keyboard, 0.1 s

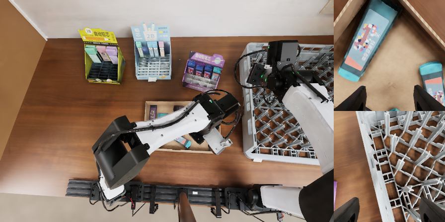R 300 568 352, 23 79 57, 93 0 -37, 60. L 85 677 178, 5 100 2, -77 5 -64, 44. Camera 750, -7 93 37, 100 7 0

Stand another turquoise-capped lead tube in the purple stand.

L> a5 q4 l1 x1
